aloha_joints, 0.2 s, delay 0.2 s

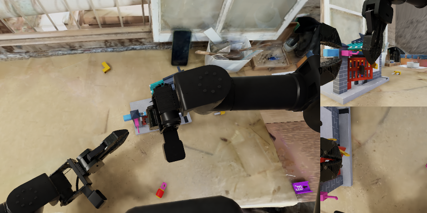R joints -97 -31 96 -116 10 -14 77, 358 14 99, 11 10 -99, -18 98 8, 0. L joints -41 92 -92 -137 -41 9 35, 339 124 120, 64 -77 -1, -1 1 -100, 22. Camera 164 16 718, 40 -3 -91, -7 -100 0
[-0.716, 1.603, -1.610, -2.395, -0.709, 0.160, 0.616, 0.23, -1.699, -0.544, 1.682, -2.018, 0.168, -0.245, 1.339, 0.00]

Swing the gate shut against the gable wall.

[-0.716, 1.603, -1.610, -2.395, -0.709, 0.160, 0.616, 0.24, -1.700, -0.560, 1.688, -1.979, 0.170, -0.300, 1.330, 0.00]
